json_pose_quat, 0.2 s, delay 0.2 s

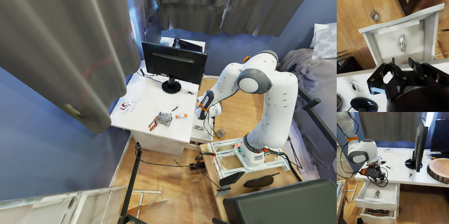R 350 215 24, 9 1 -100, -81 58 -7, 52. Camera -216 602 1046, 54 -10 -84, -18 -98 0
{"arm": {"position": [0.350, 0.215, 0.024], "rotation": [0.039, -0.457, 0.888, -0.017], "gripper": 0.052}}

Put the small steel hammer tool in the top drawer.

{"arm": {"position": [0.412, 0.224, 0.034], "rotation": [0.101, -0.289, 0.951, -0.038], "gripper": 0.061}}
